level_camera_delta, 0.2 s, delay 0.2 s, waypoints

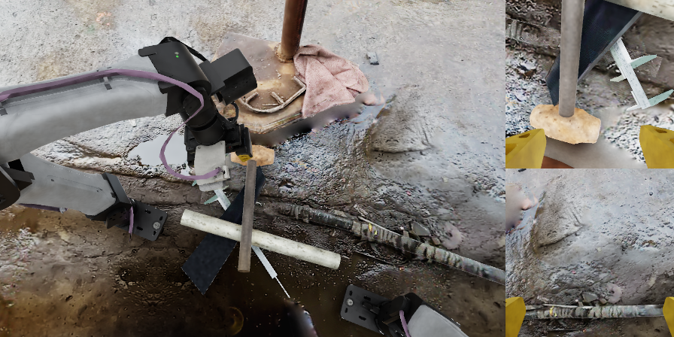R 420 383 118, 17 87 46, 93 2 -37, 94. L -58 574 187, 21 94 -25, -97 18 -14, 65. Camera 708, 0 96 28, 100 1 0

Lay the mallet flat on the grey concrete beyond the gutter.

L530552508521505475483
